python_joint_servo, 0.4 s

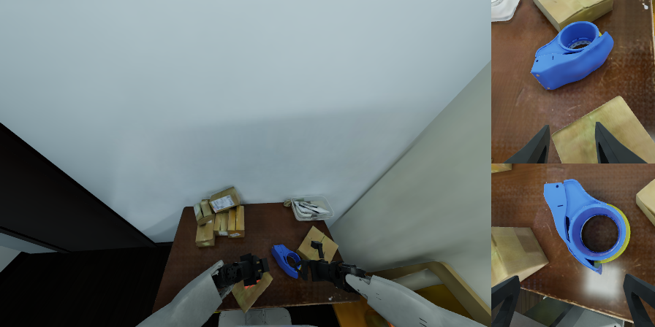R joints 18 -64 34 120 -90 -24 -23, 300 -201 167, 32 44 -84, 8 -89 -44, 89. L joints -9 40 -44 -115 -8 24 28, 302 -7 170, 25 -69 -67, -97 -19 -16, 37. Torso joints -100. Base. Camera 156 61 932, 74 0 -67, 0 -100 0
right.servo_j([0.309, -1.110, 0.601, 2.100, -1.571, -0.411, -0.404])
right.gripper.move(0.089)
left.servo_j([-0.154, 0.699, -0.775, -2.002, -0.137, 0.414, 0.486])
left.gripper.move(0.037)
torso.move(-0.100)
base.move(0.000, 0.000, 0.000)

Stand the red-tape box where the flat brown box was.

right.servo_j([0.262, -1.068, 0.649, 2.117, -1.490, -0.466, -0.390])
left.servo_j([-0.299, 0.755, -0.695, -2.084, -0.056, 0.467, 0.397])
left.gripper.move(0.038)
base.move(0.000, 0.000, 0.001)
